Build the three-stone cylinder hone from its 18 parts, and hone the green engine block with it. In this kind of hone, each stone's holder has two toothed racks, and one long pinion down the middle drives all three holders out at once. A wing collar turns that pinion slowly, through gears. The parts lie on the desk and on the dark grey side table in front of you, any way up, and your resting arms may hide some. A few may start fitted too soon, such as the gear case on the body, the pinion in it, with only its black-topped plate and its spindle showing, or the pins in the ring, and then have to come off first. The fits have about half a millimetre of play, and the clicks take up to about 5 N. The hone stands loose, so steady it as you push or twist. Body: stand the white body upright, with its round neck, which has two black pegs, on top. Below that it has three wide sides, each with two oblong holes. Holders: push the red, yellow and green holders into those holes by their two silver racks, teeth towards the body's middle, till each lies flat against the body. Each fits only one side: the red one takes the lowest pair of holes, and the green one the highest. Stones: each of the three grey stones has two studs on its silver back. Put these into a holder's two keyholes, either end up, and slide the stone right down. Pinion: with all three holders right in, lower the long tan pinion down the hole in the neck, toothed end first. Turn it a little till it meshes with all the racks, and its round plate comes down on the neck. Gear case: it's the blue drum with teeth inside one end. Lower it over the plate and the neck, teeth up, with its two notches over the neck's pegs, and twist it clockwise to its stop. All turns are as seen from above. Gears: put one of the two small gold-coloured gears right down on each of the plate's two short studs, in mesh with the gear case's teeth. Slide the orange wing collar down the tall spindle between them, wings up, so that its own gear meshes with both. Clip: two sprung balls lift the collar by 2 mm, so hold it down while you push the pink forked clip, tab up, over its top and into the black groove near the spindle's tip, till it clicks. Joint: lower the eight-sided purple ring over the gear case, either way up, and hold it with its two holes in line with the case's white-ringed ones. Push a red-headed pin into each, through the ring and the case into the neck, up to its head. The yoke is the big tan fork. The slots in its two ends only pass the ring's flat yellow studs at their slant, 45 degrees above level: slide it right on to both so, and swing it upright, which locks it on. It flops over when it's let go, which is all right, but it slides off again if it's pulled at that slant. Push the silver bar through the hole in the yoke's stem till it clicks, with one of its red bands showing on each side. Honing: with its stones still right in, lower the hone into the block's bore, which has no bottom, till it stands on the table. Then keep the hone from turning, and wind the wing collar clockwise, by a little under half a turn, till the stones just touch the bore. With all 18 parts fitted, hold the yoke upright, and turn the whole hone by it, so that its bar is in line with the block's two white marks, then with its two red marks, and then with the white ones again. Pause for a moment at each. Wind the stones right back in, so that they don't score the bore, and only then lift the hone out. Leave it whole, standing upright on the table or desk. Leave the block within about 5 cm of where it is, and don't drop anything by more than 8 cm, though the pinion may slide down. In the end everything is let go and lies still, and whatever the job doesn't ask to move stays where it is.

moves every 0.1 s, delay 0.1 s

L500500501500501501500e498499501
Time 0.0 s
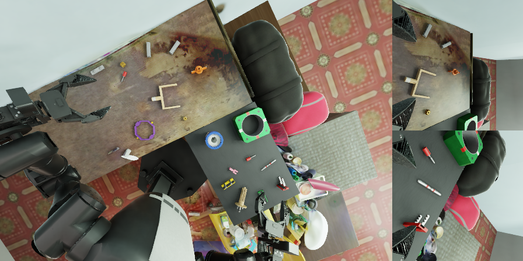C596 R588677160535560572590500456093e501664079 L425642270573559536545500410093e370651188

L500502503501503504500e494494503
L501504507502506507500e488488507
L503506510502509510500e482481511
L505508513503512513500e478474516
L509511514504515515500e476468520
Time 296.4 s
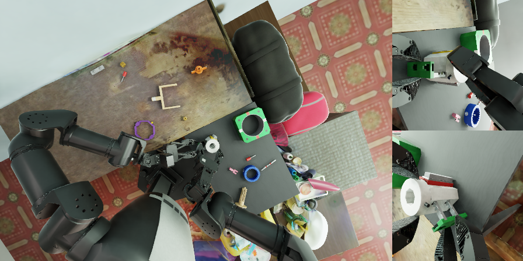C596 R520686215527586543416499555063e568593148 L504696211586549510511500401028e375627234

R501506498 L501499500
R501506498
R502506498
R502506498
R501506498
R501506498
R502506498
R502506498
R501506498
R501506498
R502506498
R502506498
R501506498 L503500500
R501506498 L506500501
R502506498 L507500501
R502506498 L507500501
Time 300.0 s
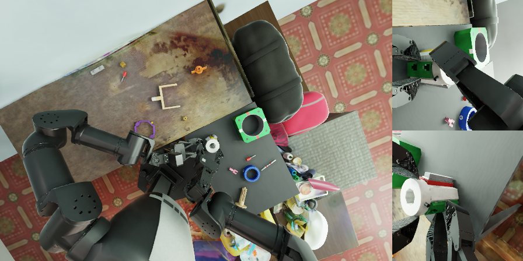C596 R520686215527586543416499555063e568593148 L512696212586550510511500401028e380633234

R501506497 L502500500
R501506497 L502500500
R500506497 L502500500
R500506497 L502500499
R500506497
R500506497
R500506497
R500506497
R500506497
R500506497
R500506497
R500506497
R500506497
R500503498
R501500500500500500490
R501500500500500500514
R500501500500500500510
R500501500500500500508
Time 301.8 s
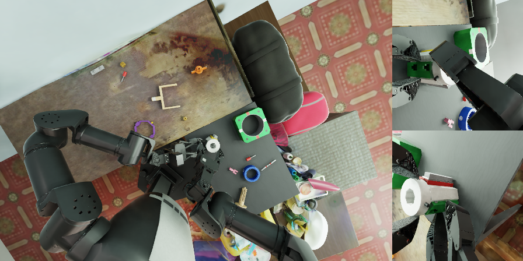C596 R520686215528586543417499555066e568593148 L512696212586549510512500401028e380634234

hold
hold
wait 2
R499496498
R498492496
R497487494
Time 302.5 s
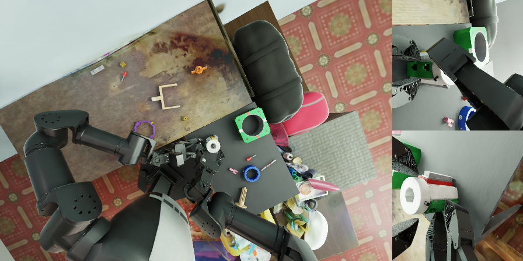C596 R520686214528586543417499555072e569593148 L513696211586549510511500401028e381634234

R497484494
R503479493
R510476492500500499500
R521469491
R526465490500500498500
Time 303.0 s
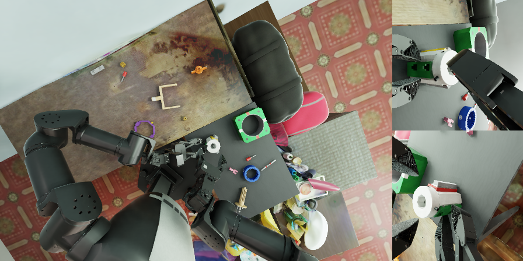C596 R522677210528586542417500555072e571587142 L513696211586549510511500401028e381634234

R530459489
R531455487502500500500
R523461489502500501500
R514468492502501502500
R505483496
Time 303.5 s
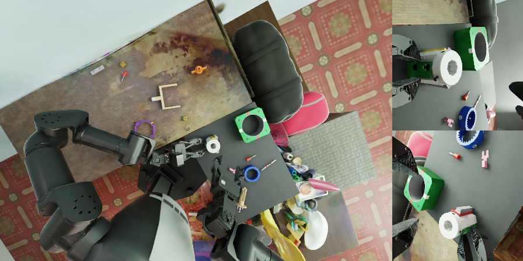C596 R535659203528587542417500555072e577576122 L513696211586549510511500401028e381634234

R502492500
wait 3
L499500501
L498500501
L498500501500500501514
L499500500500500500511
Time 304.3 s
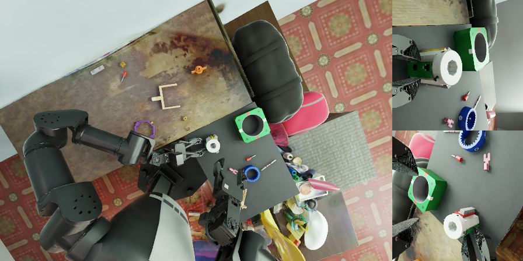C596 R536656202527586543417499555072e577574118 L512696212586549510511500401028e380634234

L500500500500500500509
L499502499
L498503499
hold
hold
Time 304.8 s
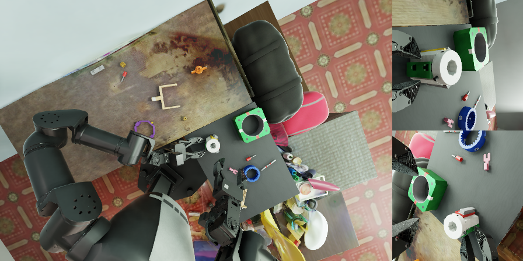C596 R536656202527586543417499555072e577574118 L512696212586549510511500401037e380633234

L496498499
L492496499
L489494499
L488493498
L491495498
L494492498
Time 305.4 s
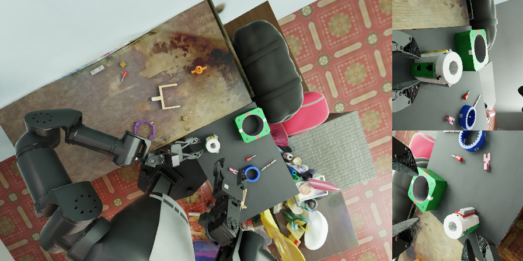C596 R536656202527586543417499555072e577574118 L508693211586549510511500401037e377629235

L494489499
L494486499
L495488500
L497487500501500500540
L499486501501500500540
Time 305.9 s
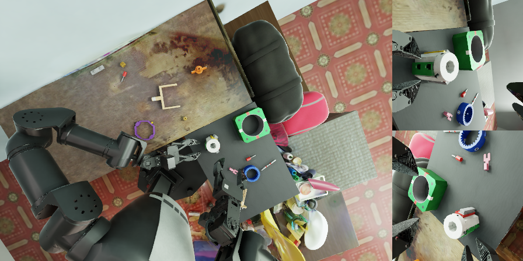C596 R536656202527586543417499555072e577574118 L505688211586550510511500401041e375624236

L500484501500500499537
L500483501500500499519
L499483501501500500508
L500484501
L500484501
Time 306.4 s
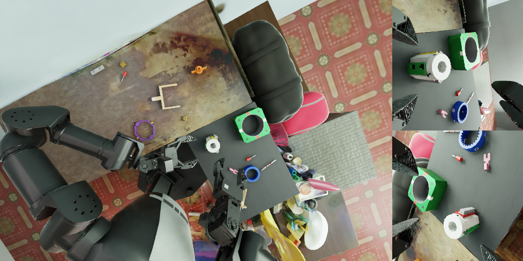C596 R536656202527586543417499555072e577574118 L505681211586550510511500401083e374620237

L500484501
L501483501
L501486501
L501492501
L500498501
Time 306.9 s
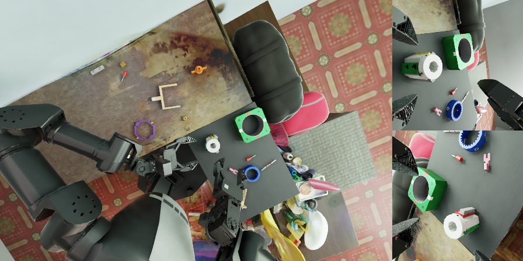C596 R536656202527586543417499555072e577574118 L505674211586550510511500401083e374616238

hold
hold
L499501504500499500500e500499500
L495507513500496503500e500495502
L489517526499493506500e499490503
L482523540499490509500e498484503
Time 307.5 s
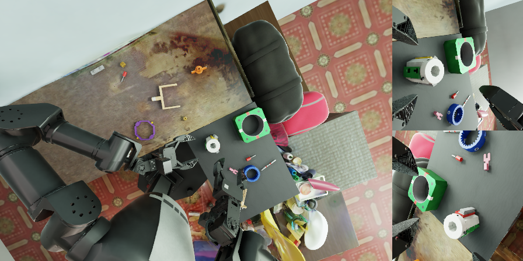C596 R536656202527586543417499555072e577574118 L503676214584552513515500401083e373614239

L474528556500486511500e496479503
L465527570501481512500e494476501
L454526582500476513500e491474498
L443520590500472512500e488472494
L430513597500468511500e485473490
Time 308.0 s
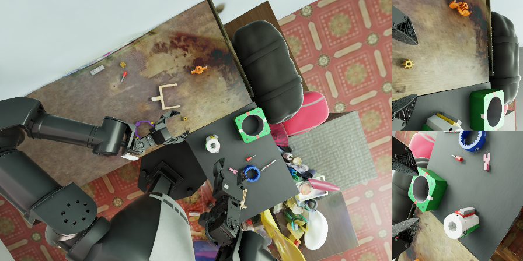C596 R536656202527586543417499555072e577574118 L486690247564568536546503411083e370604239

L417507597500464510500e483475485
L407500592500460508500e481480481
L399496580499459505500e480485477
L395493566498458502500e479490474
L395494550496458500500e479495472
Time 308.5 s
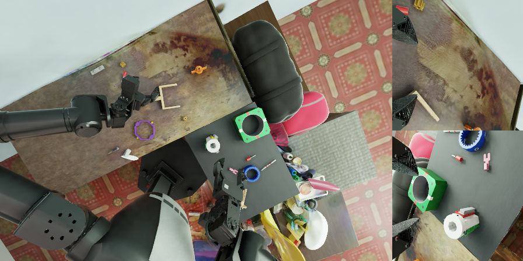C596 R536656202527586543417499555072e577574118 L440692291518577562591510461083e362593230

L401497533495460497500e481501472
L410500518495462495500e483505473
L422505505495466495500e486508475
L438508496495471494500e489510479
L453510492495476494500e492510482
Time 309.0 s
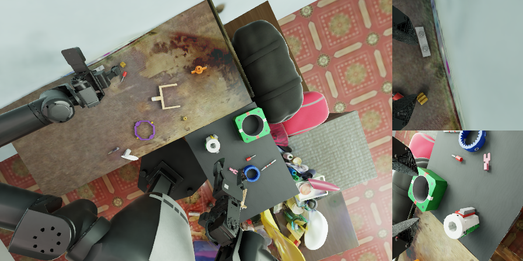C596 R536656202527586543417499555072e577574118 L395692302483583553596503526083e353594217

L468509492496483495500e494509487
L483505495498491497500e497506492
L493502498499496499500e499503497
L498501499
hold
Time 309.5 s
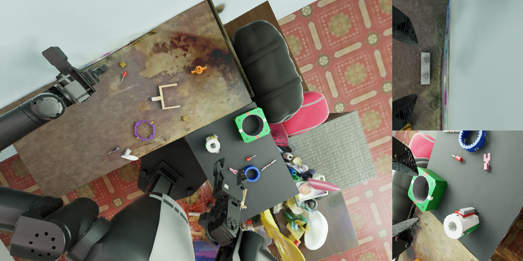C596 R536656202527586543417499555072e577574118 L383695300477587544589500546083e351597213

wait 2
L498506502
L497511505500500501500
L497513506
L498513505
L497513505
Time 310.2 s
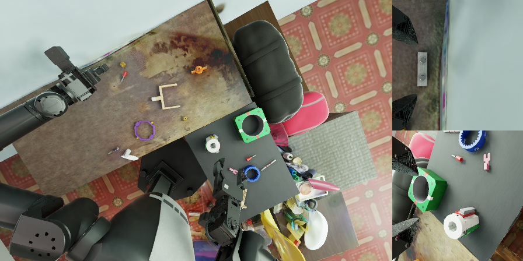C596 R536656202527586543417499555072e577574118 L382699301477587544589500546083e352598215

L497512505500500501500
L498509503
L499508503
L498508504
L498509504
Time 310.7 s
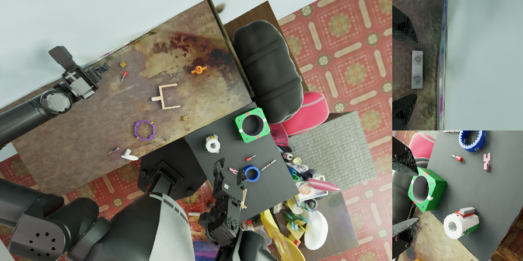C596 R536656202527586543417499555072e577574118 L381703304476586544589501546083e353598218

L499506502
L500503500499500500460
L501501499500500500460
L501500500500501500460
L500502498499501500460
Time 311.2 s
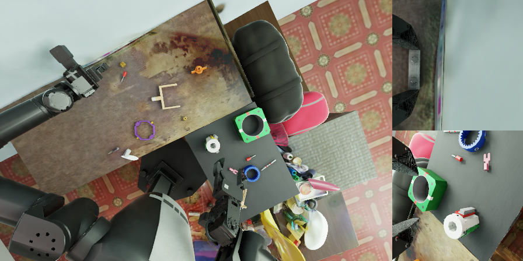C596 R536656202527586543417499555072e577574118 L380705305476586544588501547067e354599220

L500501499499500500460
L500501499500500500460
L500495499
L500489499
L500489501
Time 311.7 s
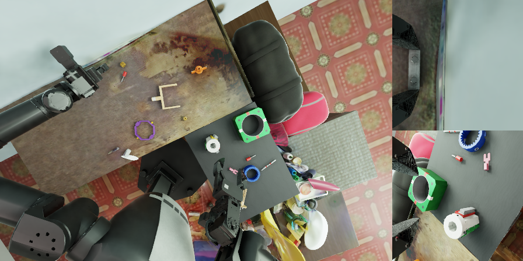C596 R536656202527586543417499555072e577574118 L380704304476587544589502546067e354599219

L501488503
L501485502
L501483503
L501489503
L501494503
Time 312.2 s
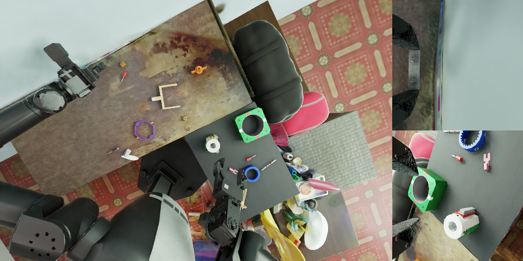C596 R536656202527586543417499555072e577574118 L380699304476587544589502546067e353598216

L501497502
L501497502
L501498502
L500498502
L500498502
L500498501
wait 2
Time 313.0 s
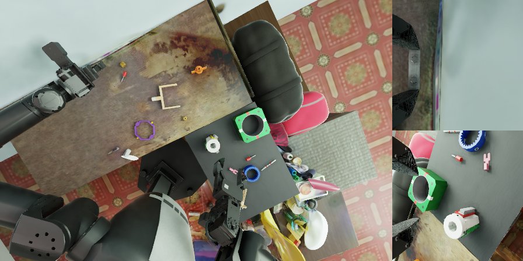C596 R536656202527586543417499555072e577574118 L380698304476586544589501546067e352598216

hold
R500500500501500502460 L505498497500502499490
R500500500501501504460 L510497495500503498490
R500500500501501504465 L513496494500504498490
R499499501501501504484 L513495493500505498490
R500500500501502504495 L512496494500504497490
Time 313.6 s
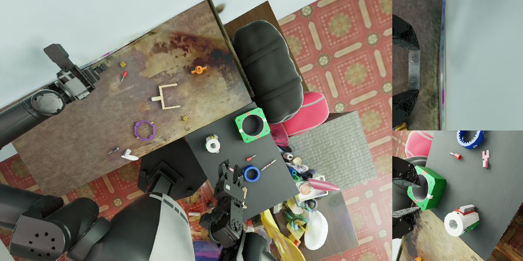C596 R535656202524587544417495556033e578575115 L384697302480587545591499542067e351597214

R500500501501502505500 L511496494500503497490
R500500501501501505500 L512496493500504498490
R501500501501501505500 L513496493501505498490
R500500500501502505500 L512496492501504497490
R500500501501502505500 L512496491500504497490
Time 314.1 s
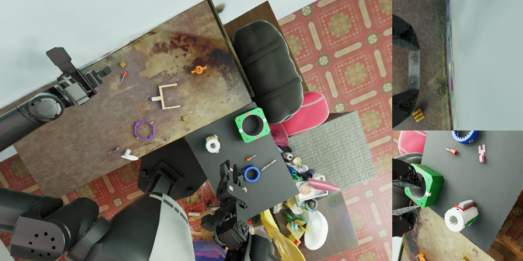C596 R535655202518588545419487557030e579576111 L390694299487587547593495536067e350597211

R500500501501502505500 L512496492500504498490
R501500501501502505500 L512496493500504498490
R501500501501501503500 L508497495500503498490
R501500501500501503500 L508497495500503498490
R500500501501501504500 L510497494500504498490
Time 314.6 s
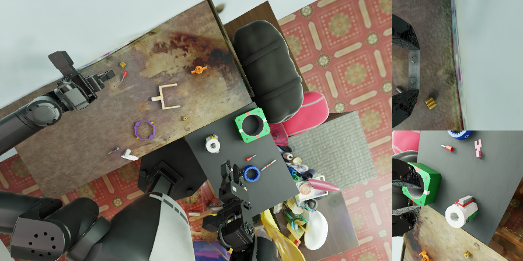C596 R535655202513588545422481559030e579578108 L395692295493588547595491530067e349596208

R501499501501502505500 L513496493500505498490
R500500500501502505500 L512496493500504497490
R501499501501502505500 L512496492500504497490
R500500500501502505500 L512496492500504498490
R501499501501502505500 L513495492500504498490
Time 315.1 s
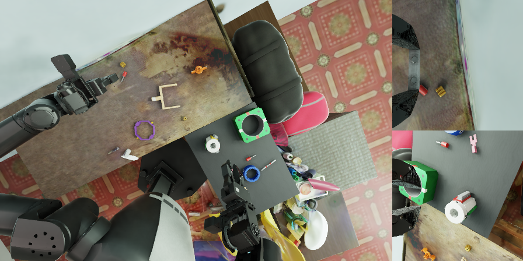C596 R534655203507588547425474561030e579579104 L401690292500588548596487523067e348596205

R500500501501502505500 L512496493500504497490
R501499501501502505500 L512496493500504497490
R501500501501501505500 L512496492500504498490
R501500501501502505500 L513495492500505498490
R501500501501502505500 L512496493500505497490
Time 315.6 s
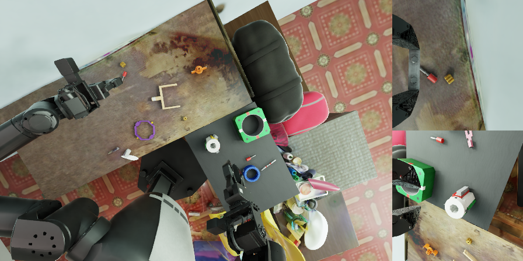C596 R534654203501588548428467562030e580580101 L408688288507588547597483516067e347595203

R501499501501502505500 L512496493501504497490
R501499501501502505500 L512496492501504498490
R501500501501502505500 L513496492500504498490
R501500500501502505500 L512496493500504497490
R501500500501502505500 L512495493500504497490
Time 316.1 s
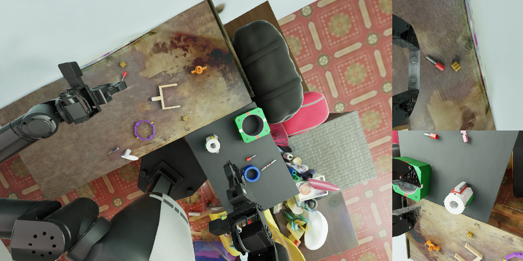C596 R534654203495587549433460563030e579582097 L414686285515587547597479509067e347595201

R501500501501502505500 L512495492500504498490
R501500501501502505500 L513495493500504497490
R501500501501501505500 L513495493500505497490
R501499501501501505500 L512495493500504497490
R502499501501502505500 L513495493500504497490
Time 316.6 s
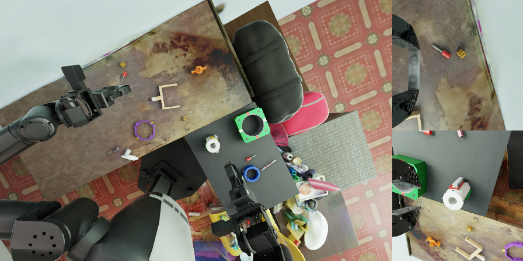C596 R534654203489585551438454563030e579584094 L420683281522586546597474502067e346595200

R501500501501502505500 L513496492500504497490
R501500500501502505500 L513495493501504498490
R501500500501502505500 L513495493501504498490
R501500501501502505500 L513495492500505497490
R501500501501502505500 L512495492500505497490
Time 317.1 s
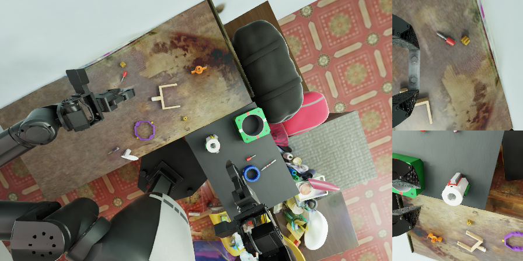C596 R533653203483583553444448564030e579585091 L427681277529585544595470495067e346595199

R501500500501502505500 L512495493500504497490
R501500500501502505500 L513495493500504497490
R501500500501502505500 L513495493500504498490
R501500500501502505500 L513495493500504498490
R501500500500502505500 L514496493500504497490
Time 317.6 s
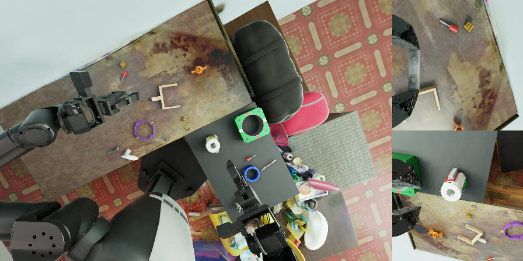C596 R533653203478580555450442564030e578586088 L432679273536584542593466488067e346595198

R501501500500502505500 L514496492500505497490
R502501501501502504500 L514496492500505497490
R502501500501502505500 L514495492501504497490
R501501500501502505500 L514495492501504498490
R501501500501502505500 L513496491500505498490
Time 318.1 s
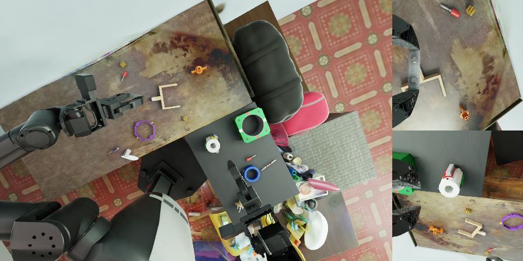C596 R533652203473578557456437564030e578588086 L439676270543581540590462481067e346595198

R500501500500502505500 L513496492500505497490
R502501500500502505500 L514495493500504497490
R502501500501502505500 L513495493500504497490
R502501500501502505500 L514495492500505497490
R501501499500502505500 L513495492500505498490
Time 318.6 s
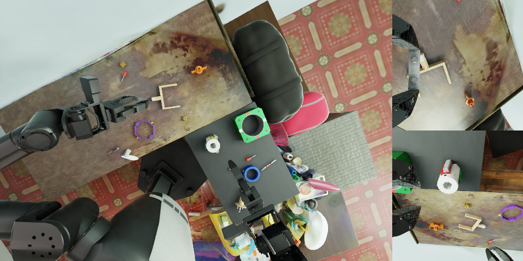C596 R533652204468574559463433564030e577589084 L445674266549579536587458475067e346595199

R501501500500502505500 L514495492500505498490
R501501500501502505500 L514495492500504497490
R501501500501502505500 L514495492500504497490
R501502499500502505500 L514496491500505497490
R501501500500502505500 L514496491500505497490
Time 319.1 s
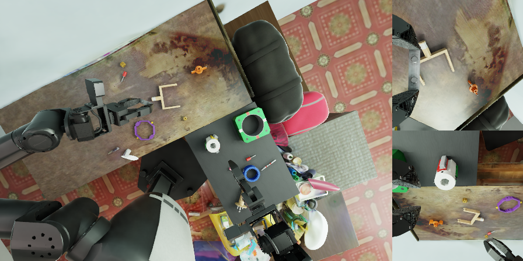C596 R532651204464571561470430564030e577590083 L451672262555577533583454469067e347596200

R502501500501502505500 L513496492500504498490
R502501500501502505500 L513496491500505498490
R502502499500502505500 L514496491500505497490
R501501500501502505500 L514495492500504497490
R501501500501502505500 L514496491500504497490
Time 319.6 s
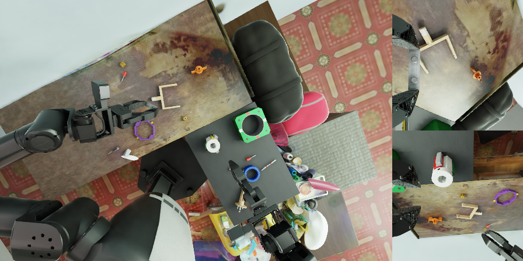C596 R532651204460567563477426564030e577591081 L457670259560574529578451462067e347596202

R501502499500502505500 L514496491500505497490
R502501500500502505500 L513496491500505497490
R502501500501502506500 L513496491500505498490
R502501500501502505500 L513496491500504498490
R502502499500502505500 L514496491500504497490
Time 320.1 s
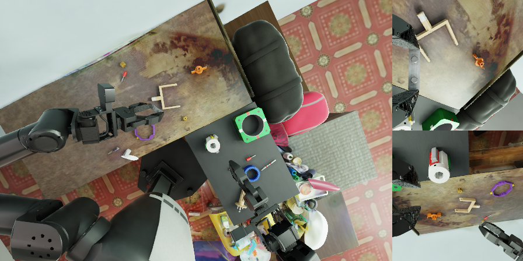C596 R532650204456562565485424563030e576592080 L463667255566571524573448457067e348597205

R501501499501502505500 L514496491500505497490
R502501500501502505500 L513496491500505497490
R501501500500502505500 L513496491500505497490
R502501500500502505500 L513496491499504498490
R501502499501502505500 L513496491500504498490
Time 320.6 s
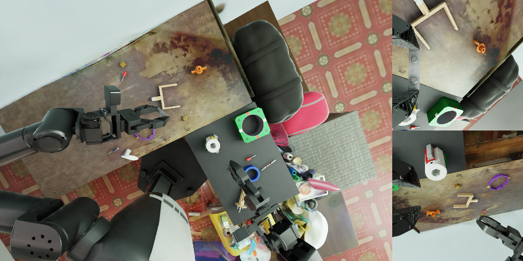C596 R532650204452557567493422562030e576593079 L470665251571568519567444451067e349598208

R502502500501502505500 L513496491500505498490
R501502499500502505500 L513496491500505497490
R502501500500502505500 L513496492500505497490
R501501500501502505500 L513496492500504497490
R502501500501502505500 L513496491500504498490
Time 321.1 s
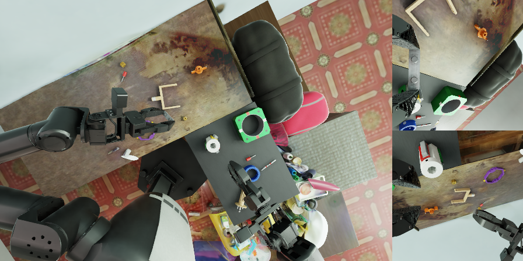C596 R531649204449552569501420561030e576594078 L476662247575565514561442446067e350598212

R502502499500502505500 L513496490500504498490
R503502500500502505500 L513495491499505497490
R501501500501502505500 L513496491499505497490
R501501500501502505500 L512497492500504498490
R501501499500502505500 L513496491500504498490
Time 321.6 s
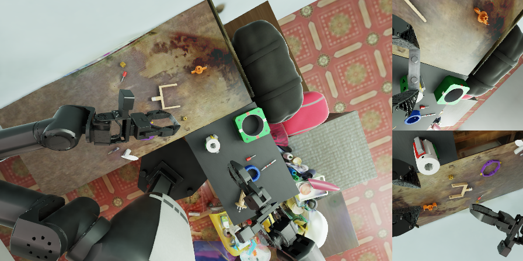C596 R531649204447546571509420559030e575595078 L482660243578562509554439442067e352599216

R503502499500502505500 L513496491500505497490
R502501499501502505500 L513496491500505497490
R502502500500502505500 L512496492500504498490
R501502500500502505500 L513496492500504497490
R502501500501502505500 L513496491500505497490
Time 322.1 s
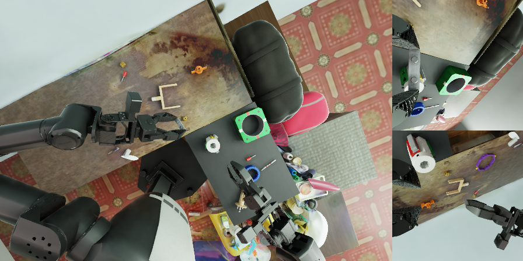C596 R531648204445541573517420558030e575596077 L488658240581558503547437438067e355599221

R501501499501502505500 L512497491499505498490
R502502500500502505500 L512496492500504498490
R501502499500502505500 L512496492500504498490
R502502500500502505500 L513496491500505497490
R501501499500502505500 L513496491500504497490
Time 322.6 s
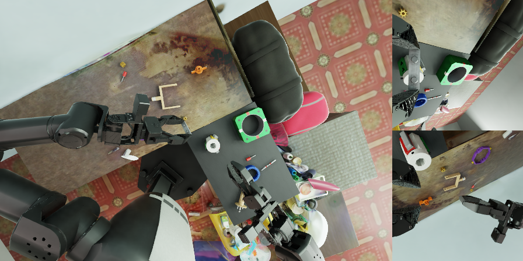C596 R531648205444535575525421556030e575597077 L494655236584554497540435435067e358599226

R502502500501502505500 L512497492500504498490
R501501500501502505500 L512496490499505498490
R502503500500502505500 L513496492500505497490
R501501499500502505500 L513496492500504497490
R501502499500502505500 L512497492500504498490
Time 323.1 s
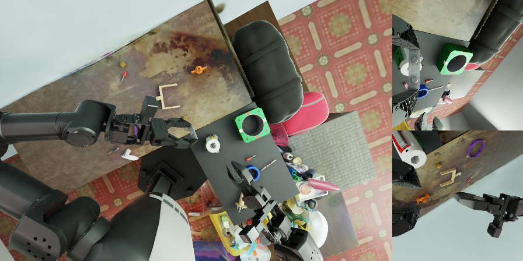C596 R531647205443529577532422554030e575598078 L501653232586550491532434432067e363599231

R501501500501502505500 L512496491500504498490
R502502500501502505500 L512496492500504498490
R501502499500502505500 L512496491500505497490
R501502499500502505500 L512496492500505497490
R501501500501502505500 L512497492499504498490
